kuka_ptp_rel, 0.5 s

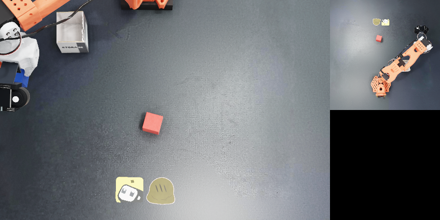R joints 50 30 -34 83 -43, 214 175 84, 14 13 -98, -99 11 -13, 28. Camera -8 382 705, -4 -22 -97, -100 0 4

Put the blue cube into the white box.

PTP_REL {A1 0.23, A2 -13.85, A3 11.88, A4 2.98, A5 -19.50}
GRIP(14.6)
